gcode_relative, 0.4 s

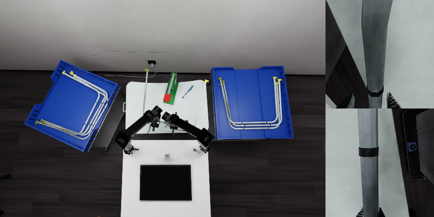R 188 -68 143, -1 -8 -100, -98 22 -1, 13. L 212 60 154, -8 -23 -97, 97 -22 -3, 34. Camera 6 3 1712, 20 1 -98, -3 -100 -2

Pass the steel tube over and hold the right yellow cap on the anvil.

T1 G91 G1 X-0.1 Y0.4 Z-0.2 A0.0 B0.0 C0.0 S0.0
T2 G91 G1 X-0.3 Y-1.9 Z-8.2 A-0.1 B0.0 C0.4 S0.0
